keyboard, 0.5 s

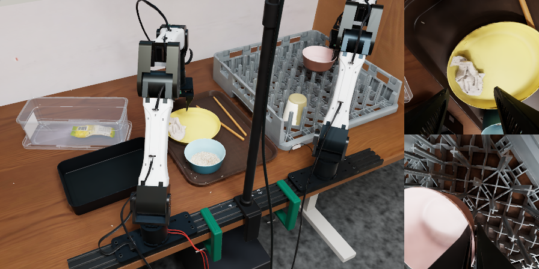R 467 676 1223, -16 95 27, 97 20 -15, 5. L -80 724 996, 0 100 0, 100 0 5, 56. Camera 811, 0 64 76, 100 0 0

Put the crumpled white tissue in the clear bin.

R> d3 r1 x5 L> d2 x1
